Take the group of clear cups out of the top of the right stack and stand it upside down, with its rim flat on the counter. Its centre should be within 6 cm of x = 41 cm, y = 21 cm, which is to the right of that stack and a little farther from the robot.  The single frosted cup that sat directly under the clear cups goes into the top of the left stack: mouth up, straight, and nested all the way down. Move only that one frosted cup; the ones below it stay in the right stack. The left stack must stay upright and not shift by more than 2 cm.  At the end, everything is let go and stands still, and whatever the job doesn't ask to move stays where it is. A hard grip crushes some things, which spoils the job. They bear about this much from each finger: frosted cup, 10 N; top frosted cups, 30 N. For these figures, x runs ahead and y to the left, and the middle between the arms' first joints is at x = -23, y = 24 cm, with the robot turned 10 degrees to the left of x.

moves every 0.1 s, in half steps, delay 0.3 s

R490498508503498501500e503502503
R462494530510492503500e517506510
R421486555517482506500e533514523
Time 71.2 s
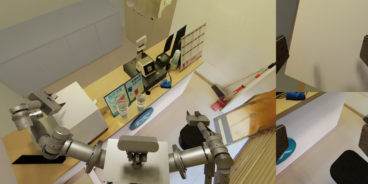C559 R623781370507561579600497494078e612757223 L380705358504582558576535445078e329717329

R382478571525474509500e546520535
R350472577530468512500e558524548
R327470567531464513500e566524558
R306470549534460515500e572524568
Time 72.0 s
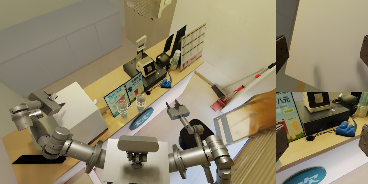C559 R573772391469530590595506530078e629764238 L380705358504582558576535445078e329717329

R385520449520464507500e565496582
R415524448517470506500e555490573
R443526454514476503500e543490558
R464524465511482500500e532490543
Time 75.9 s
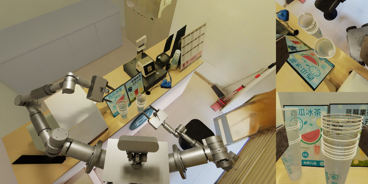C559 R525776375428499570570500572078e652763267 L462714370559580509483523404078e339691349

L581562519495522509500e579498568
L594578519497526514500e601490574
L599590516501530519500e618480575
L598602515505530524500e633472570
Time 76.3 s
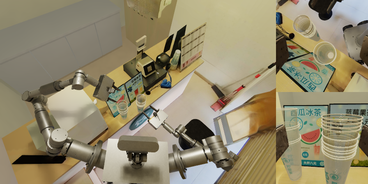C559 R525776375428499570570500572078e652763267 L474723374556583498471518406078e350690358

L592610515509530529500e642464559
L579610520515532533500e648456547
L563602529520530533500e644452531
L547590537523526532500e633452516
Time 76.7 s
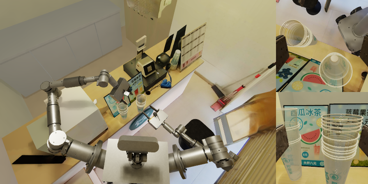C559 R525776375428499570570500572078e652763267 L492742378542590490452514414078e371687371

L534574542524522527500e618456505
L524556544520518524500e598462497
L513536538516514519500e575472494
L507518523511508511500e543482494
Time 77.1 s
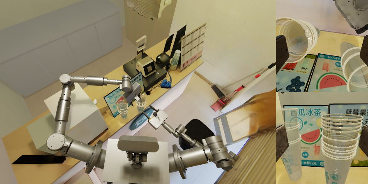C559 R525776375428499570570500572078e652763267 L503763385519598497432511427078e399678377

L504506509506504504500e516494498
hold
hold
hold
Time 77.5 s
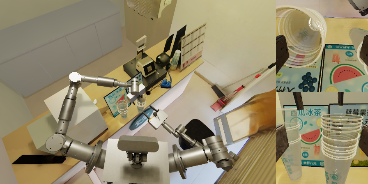C559 R525776375428499570570500572078e652763267 L506770391508599507425510435078e413673376

hold
R500500511 L500508500500500500460
R501500519 L501516502500500500460
R502500521 L501516502500500500464
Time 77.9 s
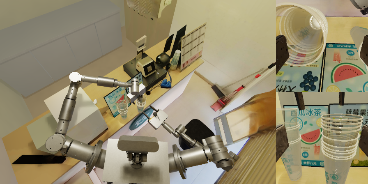C559 R525776375428499570570500572078e652763268 L506770392508599507425510435078e413673376

R500502517 L501516502500500500481
R500502517 L501516502500500500492
R500500515 L500514500
R501500513 L500510500
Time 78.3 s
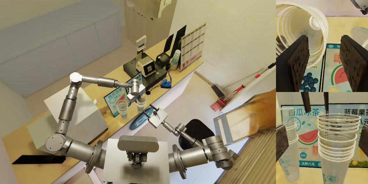C559 R525776378428499570570500572078e653764271 L506773392508599507425510435027e413674376

R501500513 L501510502
R500500511 L501510502
R499500509 L500510500
R501502508 L500508500
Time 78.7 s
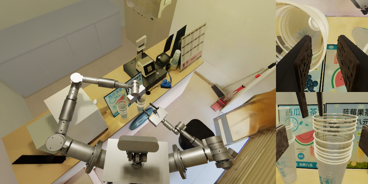C559 R526776381428499570570500572078e653764273 L506775392508599507425510435026e414675376

R501500508 L500506500
R501500508 L500506500
R500500506 L501506502
R500500506 L501506502
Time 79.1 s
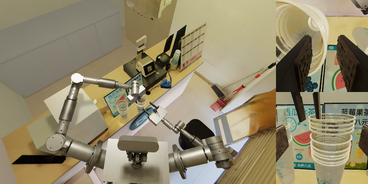C559 R526776383428499570570500572078e653764275 L506777392508599507425510435025e414676376

R500500504 L500504500
R500502504 L500504500
R500500506 L498504501
R500500504 L500506500
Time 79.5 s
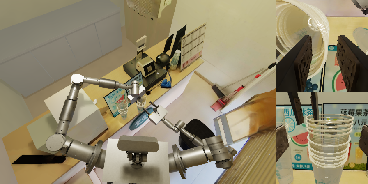C559 R526776384428499570570500572078e653764276 L506778392508599507425510435025e414677377

R500500504 L500504500
R502500506 L500504500
R500500504 L501504502
R500500504 L501504502
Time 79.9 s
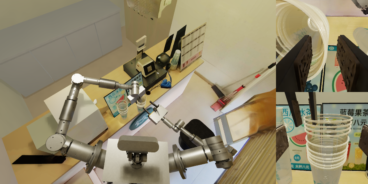C559 R526776385428499570570500572078e653764277 L506779392508599507425510435025e414677377

R500500504 L500504500
R500500504 L500506500
R501500504 L500504500
hold
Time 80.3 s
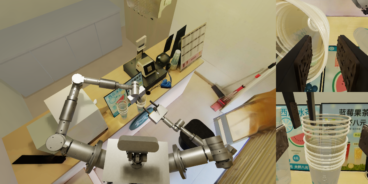C559 R526776386428499570570500572078e653764278 L506779393508599507425510435025e415678377

hold
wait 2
L500500500500500500480
L500500500500500500480
hold
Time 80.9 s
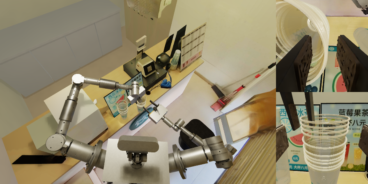C559 R526776387428499570570500572078e653764279 L506780393508599507425510435025e415678377

hold
hold
hold
hold
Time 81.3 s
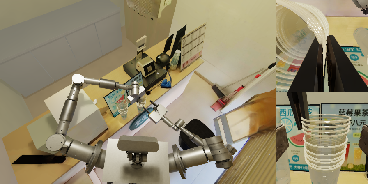C559 R526776387428499570570500572078e653764279 L506780393508599507425510435003e415678377

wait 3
R498500501 L500488500
R497500503 L500476500
R495500504 L500472500
R495498504 L501470502
R495498504 L501470502
R496498506 L500470500
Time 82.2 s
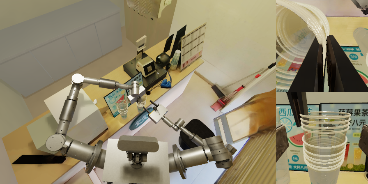C559 R526777388428499570570500572078e652764279 L506777393508599507425510435003e414676376

R495498504 L500472500
R495498504 L500472500
R495498504 L500472500
R496498506 L500472500
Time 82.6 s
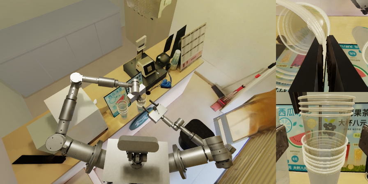C559 R525776388428499570570500572078e652764280 L506771393508599507425510435003e414673376

R496498506 L500472500
R495498504 L500470500
R495498504 L500470500
R495498504 L501472502
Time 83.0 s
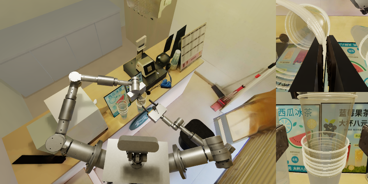C559 R524776389428499570570500572078e651765281 L506765393508599507425510435003e413671376

R495496504 L501472502
R497496503 L500472500
R498496505 L500472500
R496496506 L500470500
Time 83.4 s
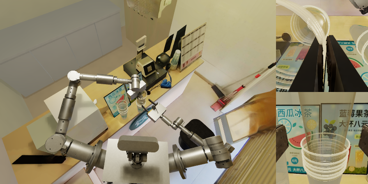C559 R523776390428499570570500572078e650765282 L506760393508599507425510435003e412668375

R495494504 L500470500
R495496504 L500472500
R497496503 L500474500
R497494503 L500472500
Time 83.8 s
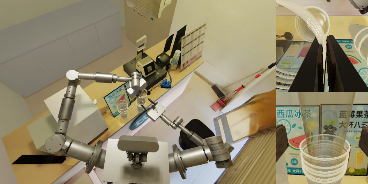C559 R523775391428499570570500572078e650765283 L506754393508599507425510435003e412666375

R497494503 L500472500
R497494503 L500472500
R497492503 L500470500
R497492503 L500472500
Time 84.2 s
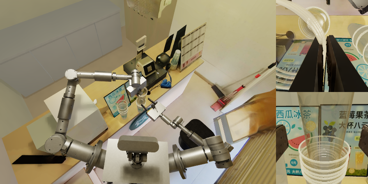C559 R522775392428500570570500572078e649766283 L506748393508599507425510435003e412663374

R497494503 L501474502
R497494503 L501476502
R497494503 L500482500
R499490503 L500480500
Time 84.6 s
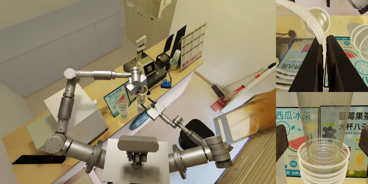C559 R522773392428500570570500572078e649766284 L506743393508599507425510435003e412661374

R498484501 L500474500
R498482501 L500470500
R498482501 L500472500
R497482503 L502472499
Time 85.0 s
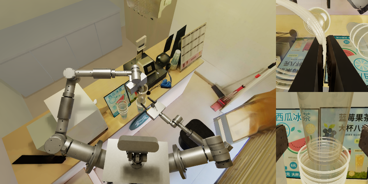C559 R521771393428500570570500572078e648766284 L506737393508599507425510435003e412659373

R499482503 L502470499
R498484501 L500472500
R498490501 L500484500
L500496500
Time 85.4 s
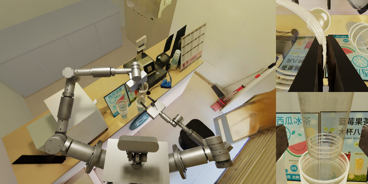C559 R521767393428499570570501572078e648766285 L507731393508599507425510435003e412656372

hold
hold
R494500507
R488498513
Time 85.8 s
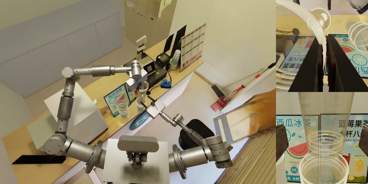C559 R521766393428499570570501572078e648766285 L507729393508599507425510435003e412655372

R484496515
R486498514
R490498513
R489498511
R491498510
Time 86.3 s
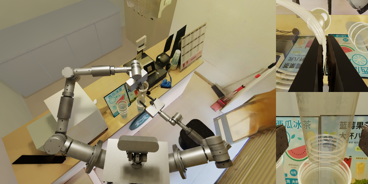C559 R518766395428499570570501572078e646767287 L507729393508599507425510435003e412655372

R491498510
R493498509
R494498507
R494500507
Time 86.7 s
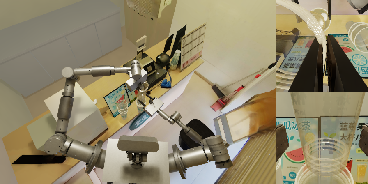C559 R516765398428499570570501572078e644768290 L507729393508599507425510435003e412655372

R494500507
R494498507
R493498505
R493498505
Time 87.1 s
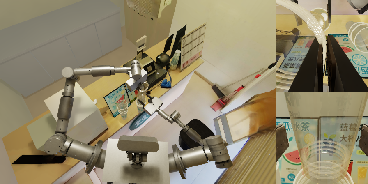C559 R515765399428499570570501572078e643768291 L507729393508599507425510435003e412655372

R494500507
R496500506
R496498506
R494498507
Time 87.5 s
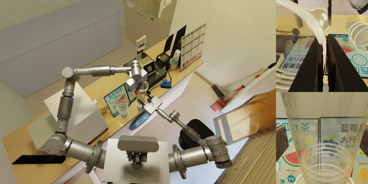C559 R514765400428499570570501572078e642768292 L507729393508599507425510435003e412655372

R494500507
R497500503
hold
hold
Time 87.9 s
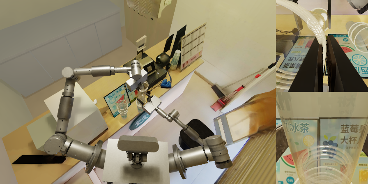C559 R513765402428499570570501572078e641769294 L507729393508599507425510435003e412655372

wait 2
R498500501500500500478
R498500501500500500478
R500498500500500500492
hold
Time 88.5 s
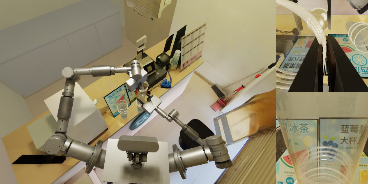C559 R512765402428499570570501572065e640769294 L507729393508599507425510435003e412655372

hold
hold
R500500500500500500506
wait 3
L500500500500500500540
L500498500500500500540
L500486500500500500540
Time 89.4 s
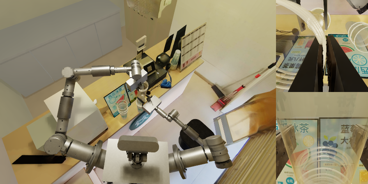C559 R512765402428499570570501572060e640769294 L506729393508599507425510435003e412655372

L500476500500500500536
L500472500500500500523
L500470500500500500505
L500470500
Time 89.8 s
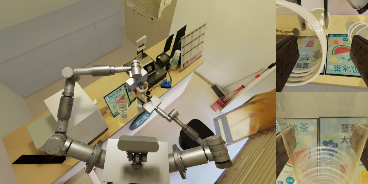C559 R512765402428500570570501572060e640769294 L506727393508599507425510435073e412654371

L500470500
L502480499
L500492500
hold
